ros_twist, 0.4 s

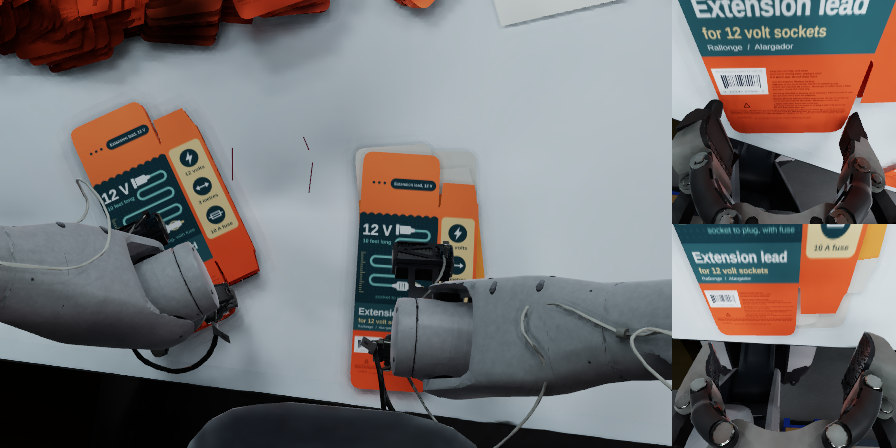R 267 -99 67, 0 0 -100, 8 -100 0, 112. L 282 185 27, 0 0 -100, 55 -84 0, 93. Camera 193 -2 1316, 17 2 -98, 13 -99 0

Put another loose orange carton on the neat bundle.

right_twist: {linear: {x: -0.047, y: 0.055, z: -0.072}, angular: {x: 0.01, y: -0.02, z: -0.03}}
right_gripper: {position: 0.112}
left_twist: {linear: {x: 0.003, y: 0.008, z: 0.034}, angular: {x: 0.00, y: 0.00, z: 0.00}}
left_gripper: {position: 0.110}
